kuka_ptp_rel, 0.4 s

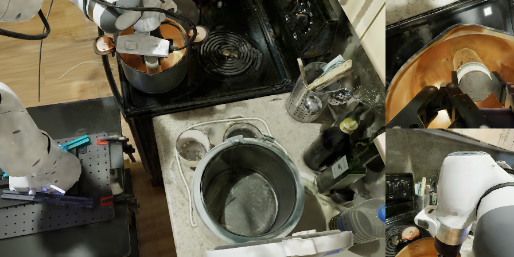R joints 27 -14 8 -147 2 133 -41, 353 244 169, 0 0 -100, -95 30 0, 45. Camera 361 -405 989, 8 43 -90, 98 -18 0

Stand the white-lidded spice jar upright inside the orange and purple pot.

PTP_REL {A1 -0.15, A2 1.12, A3 0.09, A4 -0.54, A5 -0.18, A6 1.69, A7 0.08}
GRIP(5.8)
